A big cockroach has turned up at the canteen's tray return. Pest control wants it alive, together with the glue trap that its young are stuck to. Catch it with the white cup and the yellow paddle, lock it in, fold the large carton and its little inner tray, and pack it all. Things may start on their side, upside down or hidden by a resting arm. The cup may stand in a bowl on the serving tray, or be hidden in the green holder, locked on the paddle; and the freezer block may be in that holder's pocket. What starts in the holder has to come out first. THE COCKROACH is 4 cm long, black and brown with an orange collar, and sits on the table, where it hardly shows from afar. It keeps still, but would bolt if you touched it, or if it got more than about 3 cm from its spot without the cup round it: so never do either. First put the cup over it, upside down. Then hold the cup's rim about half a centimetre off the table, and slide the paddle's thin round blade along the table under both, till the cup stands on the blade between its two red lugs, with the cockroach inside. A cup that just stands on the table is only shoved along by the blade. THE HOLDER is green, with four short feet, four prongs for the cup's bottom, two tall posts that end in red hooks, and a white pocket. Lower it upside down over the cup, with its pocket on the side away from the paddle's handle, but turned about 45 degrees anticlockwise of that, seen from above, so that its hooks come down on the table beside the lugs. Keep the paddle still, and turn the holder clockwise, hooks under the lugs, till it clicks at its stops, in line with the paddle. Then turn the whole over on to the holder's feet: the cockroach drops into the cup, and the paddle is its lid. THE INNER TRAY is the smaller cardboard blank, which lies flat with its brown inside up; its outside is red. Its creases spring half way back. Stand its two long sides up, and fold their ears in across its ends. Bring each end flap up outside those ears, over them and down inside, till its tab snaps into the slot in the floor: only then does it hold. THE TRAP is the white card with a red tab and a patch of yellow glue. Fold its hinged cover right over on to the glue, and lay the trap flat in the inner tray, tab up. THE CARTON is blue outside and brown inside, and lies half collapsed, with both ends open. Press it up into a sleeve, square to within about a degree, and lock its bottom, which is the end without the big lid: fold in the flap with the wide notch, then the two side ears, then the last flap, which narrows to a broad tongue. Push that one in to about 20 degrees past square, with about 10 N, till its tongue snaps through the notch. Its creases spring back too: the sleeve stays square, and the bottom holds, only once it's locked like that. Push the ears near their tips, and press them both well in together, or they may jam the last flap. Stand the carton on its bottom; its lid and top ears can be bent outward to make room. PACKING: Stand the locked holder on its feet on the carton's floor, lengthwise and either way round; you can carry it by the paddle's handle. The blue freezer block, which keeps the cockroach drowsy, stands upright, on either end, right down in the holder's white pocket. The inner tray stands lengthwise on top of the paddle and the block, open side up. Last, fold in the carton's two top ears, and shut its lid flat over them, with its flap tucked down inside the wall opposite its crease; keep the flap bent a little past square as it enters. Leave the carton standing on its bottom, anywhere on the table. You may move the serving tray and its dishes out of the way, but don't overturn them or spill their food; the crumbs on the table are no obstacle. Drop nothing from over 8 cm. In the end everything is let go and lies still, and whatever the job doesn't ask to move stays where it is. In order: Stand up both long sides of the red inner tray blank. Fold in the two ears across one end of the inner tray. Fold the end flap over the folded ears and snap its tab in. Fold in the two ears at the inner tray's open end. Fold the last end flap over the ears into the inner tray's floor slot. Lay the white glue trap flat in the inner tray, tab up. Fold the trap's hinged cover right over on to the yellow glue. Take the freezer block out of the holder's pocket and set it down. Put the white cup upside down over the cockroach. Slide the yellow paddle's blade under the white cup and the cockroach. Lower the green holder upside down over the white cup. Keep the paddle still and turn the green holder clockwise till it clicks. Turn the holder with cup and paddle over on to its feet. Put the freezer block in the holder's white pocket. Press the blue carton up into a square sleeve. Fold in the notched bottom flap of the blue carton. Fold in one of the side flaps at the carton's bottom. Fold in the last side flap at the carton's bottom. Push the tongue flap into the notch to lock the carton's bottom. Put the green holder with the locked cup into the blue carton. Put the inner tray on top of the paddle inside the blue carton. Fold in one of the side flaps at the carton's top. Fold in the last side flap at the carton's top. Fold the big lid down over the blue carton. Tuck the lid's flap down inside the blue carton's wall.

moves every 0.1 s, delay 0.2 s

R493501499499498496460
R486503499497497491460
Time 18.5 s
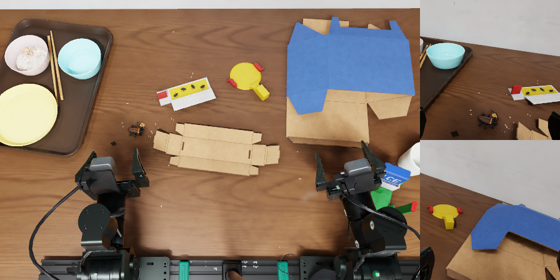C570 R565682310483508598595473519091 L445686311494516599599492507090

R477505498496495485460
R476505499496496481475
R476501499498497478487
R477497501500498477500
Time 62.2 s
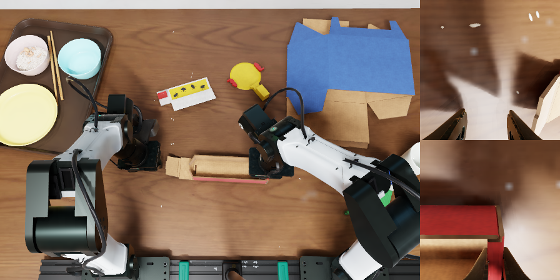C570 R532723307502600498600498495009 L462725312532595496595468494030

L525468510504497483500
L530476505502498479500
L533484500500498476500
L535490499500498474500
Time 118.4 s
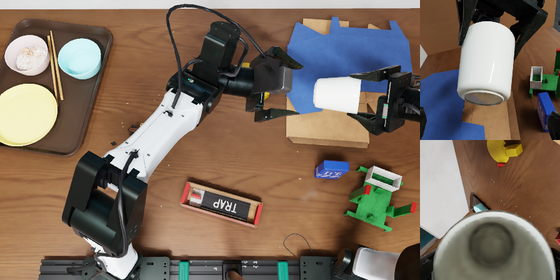C570 R567663332436560547506565425075 L541660333597526497490525404090

R501501501 L516508499496505501500
L520509500496506501500
L526509498498504501500
L529508497
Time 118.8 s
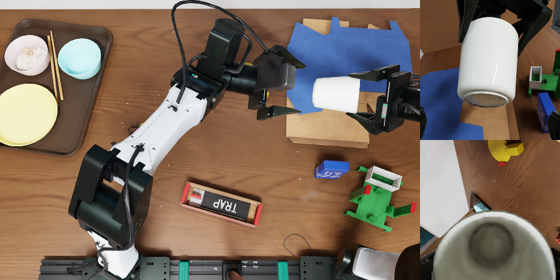C570 R567663332435560547506566425075 L544662335596526494488522403090

L529507496
L528507498
L520506501499497501500
L514505502498497501500
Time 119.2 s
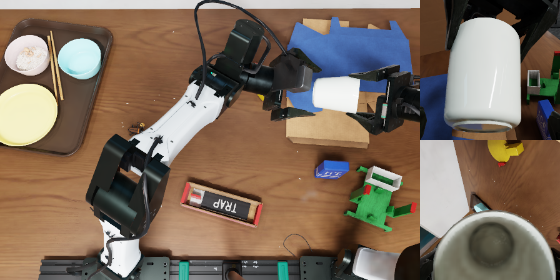C570 R567663332435560547506566425075 L552665334596526489483521404090

L508502503499497501500
L506501502
L505501501
L505501500
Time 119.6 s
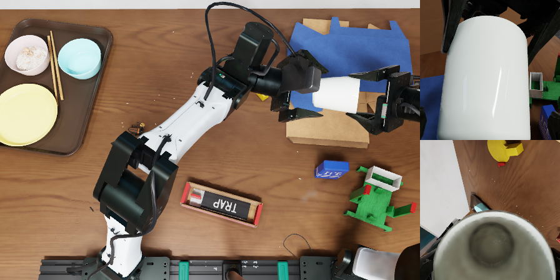C570 R567663332435560547505565424075 L555666334596526490484520403090

L505501500
L505501500
L505501500
L505501500
L505501500
L504501500
L503500500
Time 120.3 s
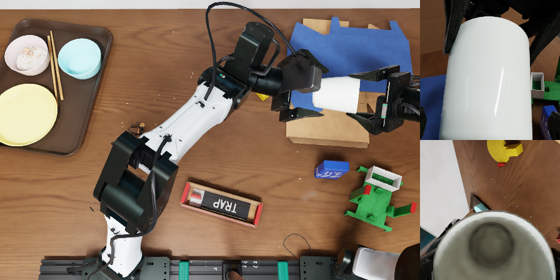C570 R567663332436560547506565424075 L556666334596526490485520403090

L503500500
L502500500
hold
hold
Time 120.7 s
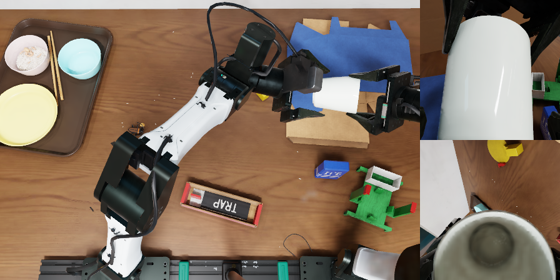C570 R567663332436560547506565425075 L556666334596527491485520403090

L502501500
hold
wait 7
L500500500500500500460
L500500500500500500460
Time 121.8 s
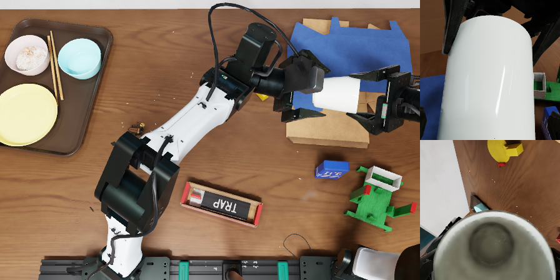C570 R567663332436560547506565425075 L557666334596527491486520403090

L500500500500500500480
L500500499500500500485
L500500499500500500485
L500500499500500500485
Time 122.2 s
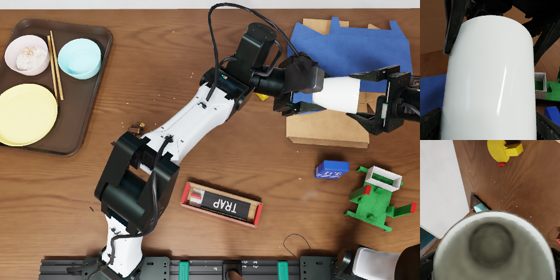C570 R567663332436560547506565425075 L557666335596527492486520403064

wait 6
R501500500500500500517 L500498499
R500500500500500500517 L500495498500501499490
R505491496501499500512 L500495498
R511481492502499500500 L499495500
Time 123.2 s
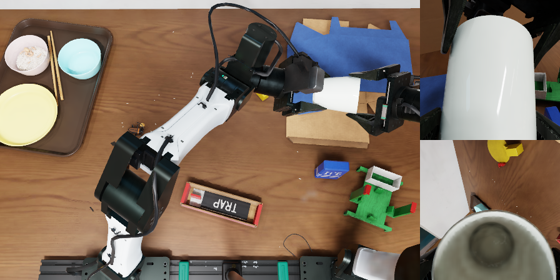C570 R567663332436560547506565425084 L557666334596527492486520403064

R521472488504499499500 L498495500
R530465489508498498500 L498495500
R537477512518489492500 L485498501494495501490
R542490538528481487500 L472501502486490504490
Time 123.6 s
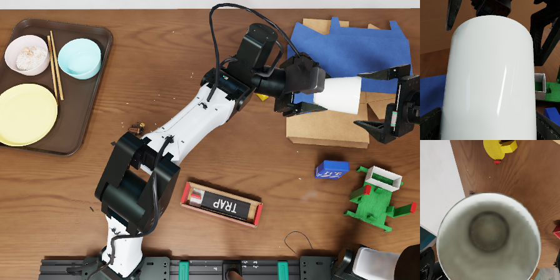C570 R572657326436561547504563422090 L557666334596527491486520403064

R540506549533475483500 L458504501476483507490
R535512546535473482500 L449498505471477508490
R525514537538473482500 L445495506469474508490
R519518529539473482500 L445497506467473509490
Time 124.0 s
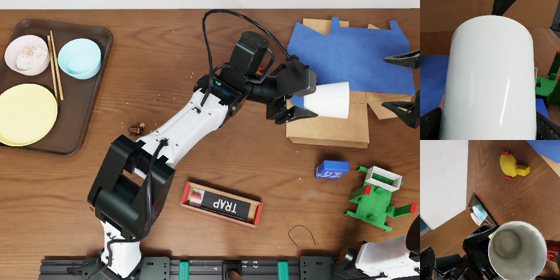C570 R584658339435557550527578444090 L549672333594533497497497400064

R511522519539474482500 L446502505466473508490
R506526512539474482500 L447504505466472508490
R497529505537478481500 L447505504466471507490
R491530503537481480500 L447504504466470506490
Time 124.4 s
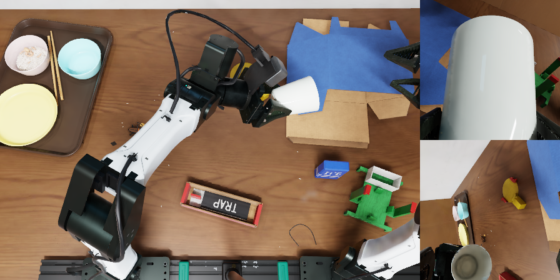C570 R589662346433551553551584483090 L535674333590544506523467408064

R488528498530490481500 L447504504467470504490
R487519496525497483500 L447504503467469504490
R485516494519502487500 L448505502467469503490
R486521494513506490500 L449505501468469503490
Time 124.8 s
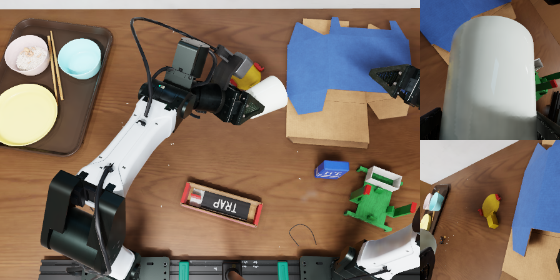C570 R588675349437543565572564527090 L517678334581557514554438443064

R488528494508511493500 L449502503469468502490
R489530496507514494500 L450498505471468502490
R487533497507515493500 L450500506471468501490
R486537498507515492500 L450501508471468501490
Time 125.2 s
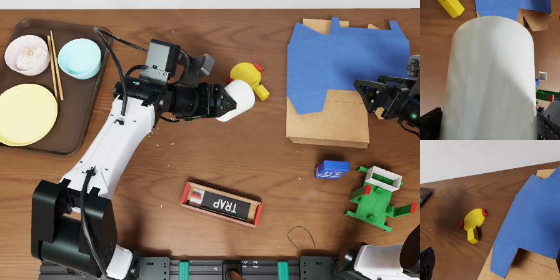C570 R583680348448535578583543536090 L501683333572567515569428490064

R478547501503512489500 L450501508471467501490
R471555504500509486500 L451504508471467501490
R462553511495501483500 L451508506470467501490
R458552515490496481500 L450509506470467501490
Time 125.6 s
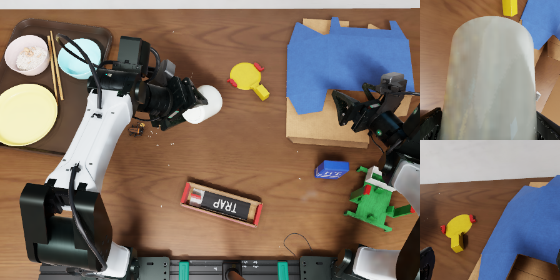C570 R575687348457528586589527536090 L488684334566574515568433532064

R455544517490490479500 L450508506470466501490
R453536521492487478500 L449508506471466501490
R451532522494485477500 L449508505471466501490
R449533520494483477500 L449509504471466502490
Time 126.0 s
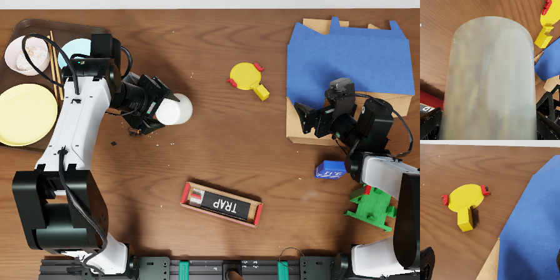C570 R557703349454544577589517543090 L473688334560580510551453573064

R465530515495488481500 L449510503470466502490
R483526510496493486500 L448511502469466502490
R497517507498498491500 L460509502476473502490
R501511507499500494500 L473507502484481502490
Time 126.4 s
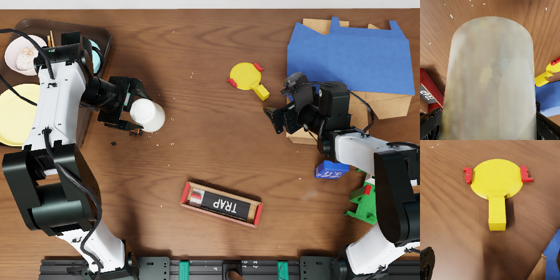C570 R540713353451560563581505558090 L457692335556583503521483596064

R500506507499500496500 L487502500491489502490
R500506506499500497500 L492499500495494501490
R500506506 L493498499497496500490
R499506505 L494498499498497500490
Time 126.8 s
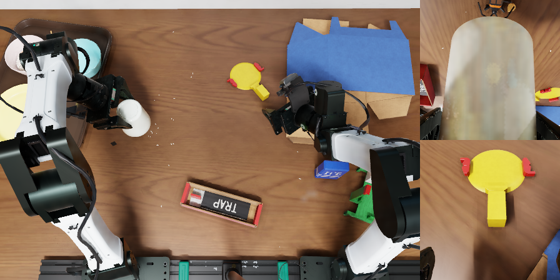C570 R540715353453562563581502559090 L450694336554584499504499600064

R499506505 L494499498
R499506505 L494498498
R499506505 L494498498
R499506505 L494498498
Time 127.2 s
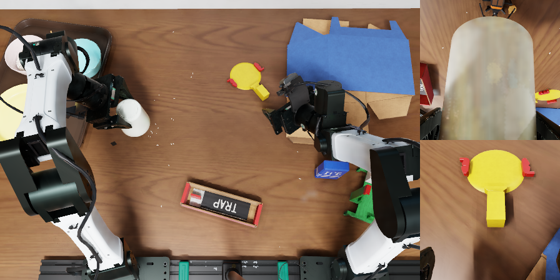C570 R541715353453562563581501559090 L450694336554584499502500600064

R499505504 L494498498
R500503502 L494498498
L495498499
L497499500
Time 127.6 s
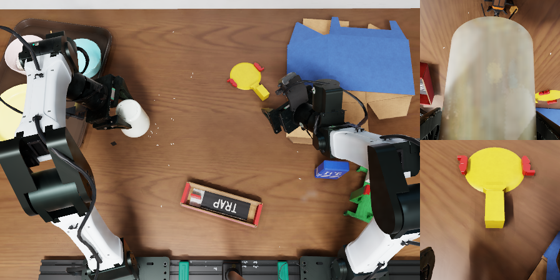C570 R540716354454563562581501559090 L450694335554584498502501600064

hold
hold
hold
R500500501500500500460 L499506500499500499490
R500500501500500500460 L499512499
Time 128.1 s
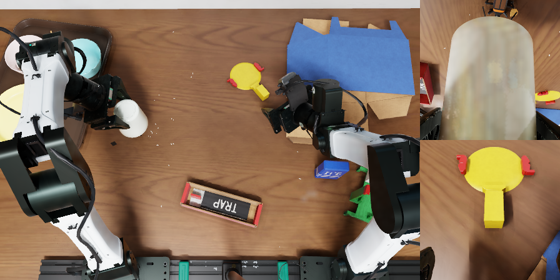C570 R540716354454564562581501559090 L449694335554584499501501600064

R500500500500500500479 L497518501499500498490
L497522501
L498525500
L500524499
